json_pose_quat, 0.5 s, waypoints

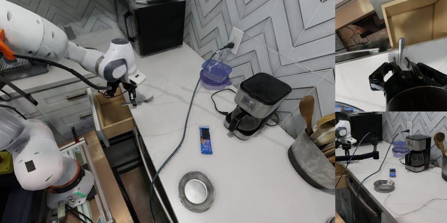R 401 198 12, 0 2 -100, 37 93 2, 33. Camera 229 -419 651, 35 55 -76, 84 -54 0
{"arm": {"position": [0.401, 0.198, 0.012], "rotation": [0.000, 0.188, 0.982, 0.010], "gripper": 0.033}}

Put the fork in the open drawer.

{"arm": {"position": [0.405, 0.197, 0.007], "rotation": [0.001, 0.193, 0.981, 0.000], "gripper": 0.000}}
